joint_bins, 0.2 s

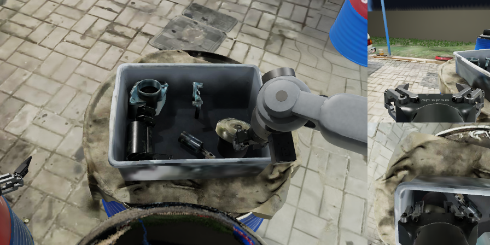R joints -130 -39 91 115 -19 32 -62, 464 -203 89, 28 3 -96, -11 99 0, 44. L joints 109 -61 -75 -134 -43 34 23, 424 338 148, 92 -27 -28, -27 -96 1, 102. Camera -1 4 848, 58 -6 -81, -3 -100 5

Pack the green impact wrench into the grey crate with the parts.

120 126 126 125 119 125 134 110 128 128 128 128 128 128 128 255
